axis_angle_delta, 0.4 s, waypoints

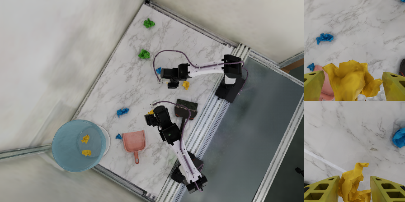R 330 -115 60, 17 11 -98, 50 -86 -1, 38. L 314 115 234, 49 -20 -85, -63 -76 -18, 70. Camera 282 197 1344, 7 -12 -99, -87 -49 0

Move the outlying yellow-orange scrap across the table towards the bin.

right position: 2.2 1.4 -3.6; rotation: 0.25 -0.97 -0.03 1.9; gripper: 3.4
left position: 6.6 9.3 8.8; rotation: -0.39 -0.64 0.66 19.7; gripper: 6.5
